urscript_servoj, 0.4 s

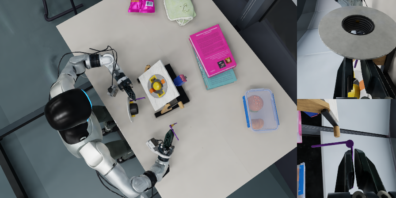R joints -32 -73 66 19 -36 -10 -80, 300 -209 159, 67 61 42, -48 -8 87, 3. L joints -41 48 -33 13 67 -63 31, 246 4 124, 2 -100 1, 17 -1 -98, 12. Camera 157 -260 1229, 12 20 -97, 85 -53 0
servoj([-0.5610, -1.2791, 1.1450, 0.3321, -0.6337, -0.1774, -1.4037]) # right
rq_move(247) # right
servoj([-0.7196, 0.8423, -0.5748, 0.2241, 1.1660, -1.0980, 0.5480]) # left
rq_move(219) # left

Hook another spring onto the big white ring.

servoj([-0.6381, -1.3671, 1.1943, 0.3642, -0.9074, -0.1699, -1.4461]) # right
rq_move(255) # right
rq_move(255) # left
